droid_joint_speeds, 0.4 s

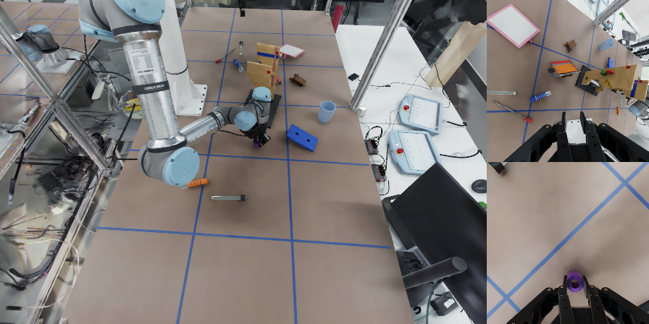R joints 38 -74 97 -76 115 193, 443 -326 25, 0 0 -100, -72 70 0, 34. L joints -52 -83 -138 -115 -132 -80, 328 324 346, 9 -44 -89, 17 -88 45, 33. Camera 414 -1141 1008, -3 58 -82, 100 6 0

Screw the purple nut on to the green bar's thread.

[0.06, -0.01, 0.17, -0.18, 0.04, -0.05, 1.00, 0.00, 0.00, 0.00, 0.00, 0.00, 0.00, 0.63]
